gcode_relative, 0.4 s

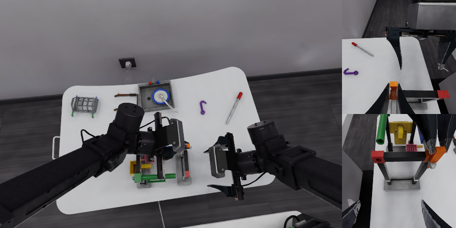R 206 -126 111, 6 76 -64, 100 -8 1, 88. L 269 -61 161, -6 -87 -49, -100 6 1, 9. Camera 135 -7 743, 37 -5 -93, -13 -99 0

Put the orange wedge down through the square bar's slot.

T1 G91 G1 X50.4 Y-4.9 Z1.5 A-7.0 B8.9 C-12.6 S84.0
T2 G91 G1 X0.3 Y-0.5 Z0.1 A-0.3 B-0.2 C-0.1 S24.4
